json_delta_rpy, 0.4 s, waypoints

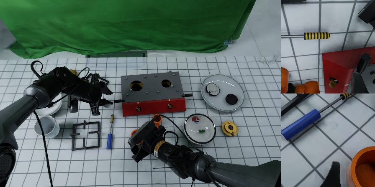R 271 30 29, 48 54 -69, 75 -67 -1, 65. L 399 140 84, 20 -48 -85, 98 10 18, 33. Camera 89 18 676, 49 1 -87, 1 -100 0

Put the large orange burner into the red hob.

{"right": {"position": {"x": 1.3, "y": 1.1, "z": -2.2}, "rotation": {"roll": 0.4, "pitch": -0.3, "yaw": -0.1}}, "left": {"position": {"x": 0.3, "y": 0.0, "z": 0.1}, "rotation": {"roll": 0.0, "pitch": -0.1, "yaw": 0.0}}}
